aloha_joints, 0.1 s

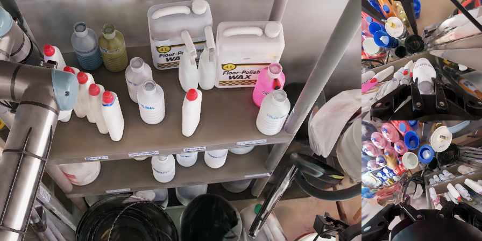R joints 46 -127 110 -95 -69 -42, 379 -318 532, 50 1 -87, -3 100 0, 88. L joints 96 -86 84 -98 -90 2, 550 459 462, 17 1 -99, -8 100 0, 41. Camera 86 -46 1546, 38 11 -92, 28 -96 0
[1.677, -1.495, 1.465, -1.708, -1.576, 0.027, 0.47, 0.795, -2.212, 1.915, -1.656, -1.209, -0.729, 1.00]

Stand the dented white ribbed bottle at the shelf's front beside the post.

[1.671, -1.550, 1.547, -1.737, -1.567, -0.021, 0.02, 0.795, -2.212, 1.915, -1.656, -1.209, -0.729, 1.00]
